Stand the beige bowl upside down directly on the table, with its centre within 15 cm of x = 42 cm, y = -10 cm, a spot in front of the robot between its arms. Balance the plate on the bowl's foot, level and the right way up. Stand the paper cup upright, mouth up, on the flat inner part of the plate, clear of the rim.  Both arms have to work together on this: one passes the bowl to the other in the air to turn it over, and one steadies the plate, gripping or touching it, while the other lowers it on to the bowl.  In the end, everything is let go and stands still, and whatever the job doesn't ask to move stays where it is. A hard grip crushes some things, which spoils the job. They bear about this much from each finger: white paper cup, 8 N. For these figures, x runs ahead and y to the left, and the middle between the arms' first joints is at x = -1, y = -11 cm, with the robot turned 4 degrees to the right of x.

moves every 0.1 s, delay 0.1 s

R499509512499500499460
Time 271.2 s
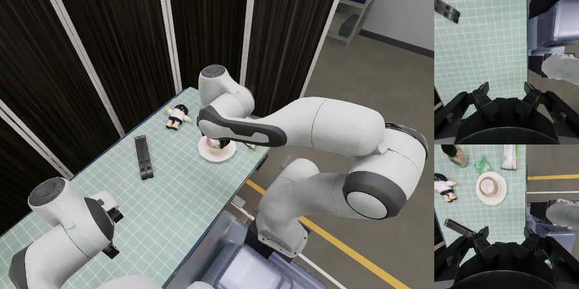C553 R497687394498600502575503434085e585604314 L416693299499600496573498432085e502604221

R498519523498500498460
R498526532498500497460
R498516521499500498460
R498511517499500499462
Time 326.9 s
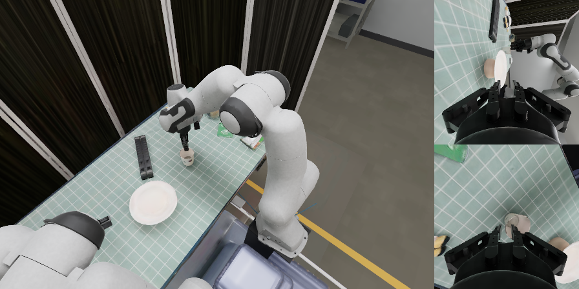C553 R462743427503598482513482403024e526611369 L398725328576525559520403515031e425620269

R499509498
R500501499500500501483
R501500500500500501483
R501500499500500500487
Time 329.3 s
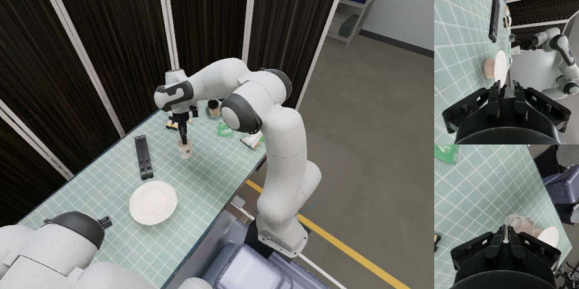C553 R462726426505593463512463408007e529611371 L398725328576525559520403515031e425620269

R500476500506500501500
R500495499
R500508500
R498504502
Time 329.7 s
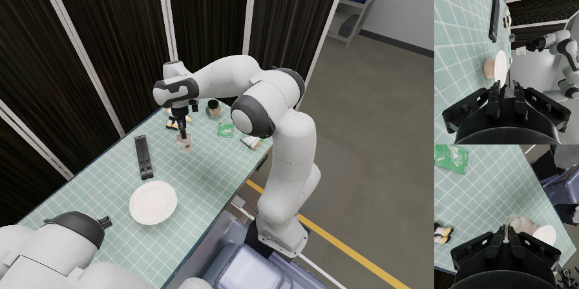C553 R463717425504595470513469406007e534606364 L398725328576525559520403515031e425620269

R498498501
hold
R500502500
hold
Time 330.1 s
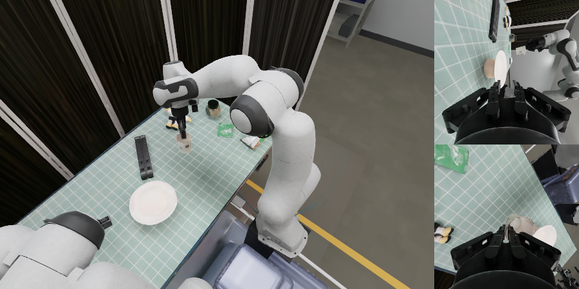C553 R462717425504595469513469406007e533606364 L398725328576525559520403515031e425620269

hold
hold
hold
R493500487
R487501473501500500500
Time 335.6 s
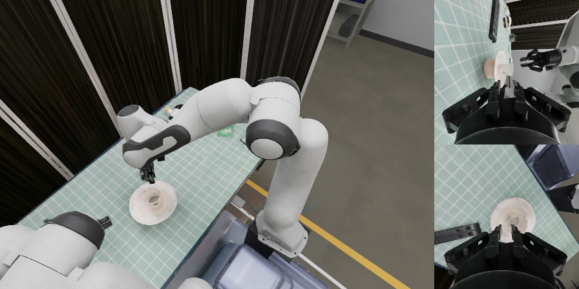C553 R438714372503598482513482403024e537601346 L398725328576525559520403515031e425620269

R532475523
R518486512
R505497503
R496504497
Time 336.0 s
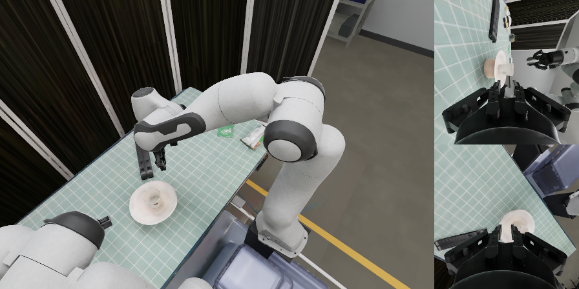C553 R446707378503598482514481403024e545598343 L398725328576525559520403515031e425620269

R497502500
R499499502
hold
hold
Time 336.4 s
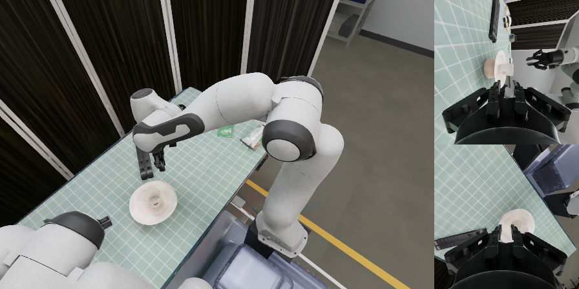C553 R446707378503598482513481403024e544598343 L398725328576525559520403515031e425620269

hold
hold
hold
hold
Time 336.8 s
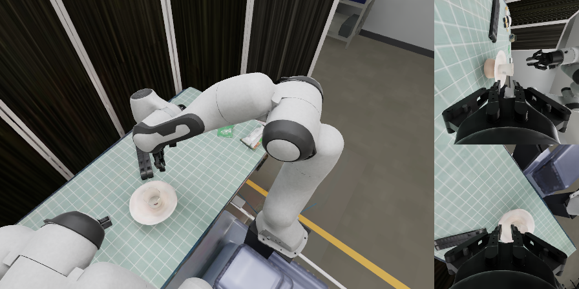C553 R446707378503598482513482403024e544598343 L398725328576525559520403515031e425620269

hold
hold
hold
hold
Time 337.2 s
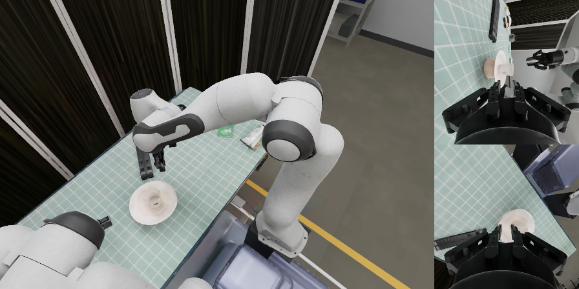C553 R446707378503598482513482403024e544598343 L398725328576525559520403515031e425620269

hold
hold
hold
hold
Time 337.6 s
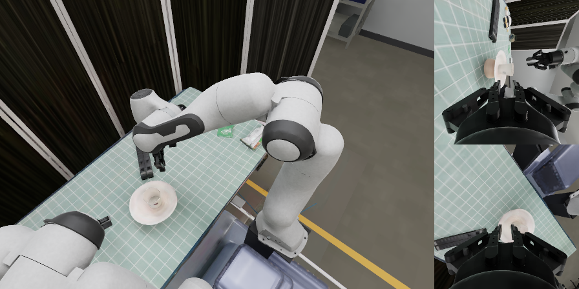C553 R446707378503598482513482403024e544598343 L398725328576525559520403515031e425620269

done
